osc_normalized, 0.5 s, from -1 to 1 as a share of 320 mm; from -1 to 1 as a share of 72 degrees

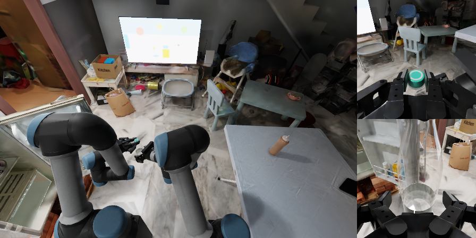R 442 259 741, 43 75 -51, 87 -50 0, 85. L 446 272 863, 73 -60 -34, -64 -77 0, 27. Camera -115 -9 1678, 69 2 -72, 5 -100 3

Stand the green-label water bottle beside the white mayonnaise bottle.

[-0.017, -0.026, 0.034, 0.000, 0.000, 0.000, -1.00, 0.015, 0.027, 0.034, 0.000, 0.000, 0.000, 0.99]
